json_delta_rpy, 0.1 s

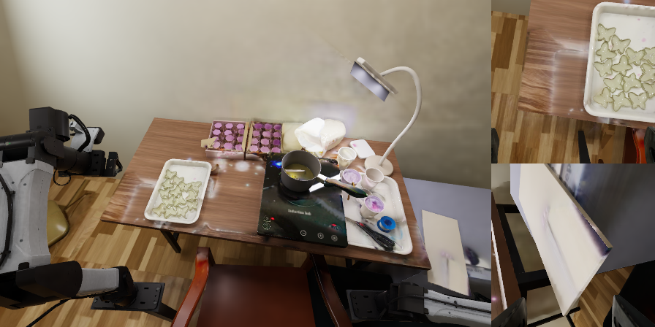R 20 -708 -20, 88 1 -47, -46 -17 -87, 56. L 274 452 312, 49 3 -87, 4 -100 -1, 98. Camera -126 22 847, 62 2 -78, 3 -100 0

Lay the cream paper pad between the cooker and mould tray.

{"right": {"position": {"x": 1.1, "y": 4.3, "z": -11.1}, "rotation": {"roll": 2.3, "pitch": -3.8, "yaw": -1.2}}}
